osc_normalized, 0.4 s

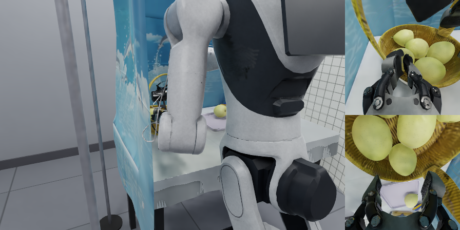R 483 47 112, 16 1 -99, 98 -11 16, 88. L 437 178 108, 98 -10 -15, -10 -99 -1, 0. Camera -563 546 507, 85 -38 -35, -41 -91 0

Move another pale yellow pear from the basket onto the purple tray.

[0.008, 0.027, 0.004, -0.009, 0.007, 0.018, -0.44, 0.000, 0.000, 0.000, 0.000, 0.000, 0.000, 1.00]
